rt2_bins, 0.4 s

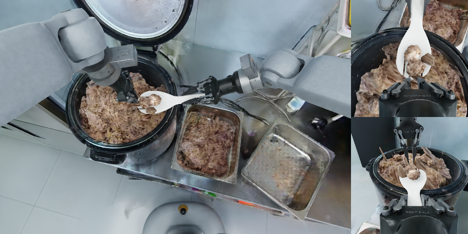R 497 11 310, 2 86 -51, 100 -2 0, 31. L 495 171 313, 10 -20 -98, -99 -7 -8, 16. Camera 180 52 876, 40 -1 -91, -4 -100 0

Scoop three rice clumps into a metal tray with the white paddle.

0 123 131 132 122 128 128 255 122 140 133 128 128 128 215
